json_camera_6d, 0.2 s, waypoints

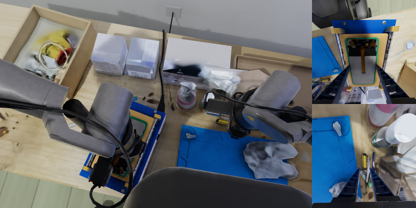R 243 56 824, -2 23 97, 24 -95 22, 29. L -90 110 726, -1 32 95, -93 -34 11, 76. Camera 848, 0 -32 -95
{"right": {"position": [0.243, 0.056, 0.824], "rotation": [-0.972, -0.234, 0.039, 0.236, -0.946, 0.223], "gripper": 0.029}, "left": {"position": [-0.090, 0.110, 0.726], "rotation": [-0.359, 0.884, -0.298, -0.933, -0.343, 0.109], "gripper": 0.076}}

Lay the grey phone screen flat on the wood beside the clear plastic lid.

{"right": {"position": [0.243, 0.056, 0.824], "rotation": [-0.972, -0.233, 0.039, 0.236, -0.946, 0.222], "gripper": 0.028}, "left": {"position": [-0.090, 0.111, 0.725], "rotation": [-0.359, 0.884, -0.300, -0.933, -0.342, 0.109], "gripper": 0.077}}
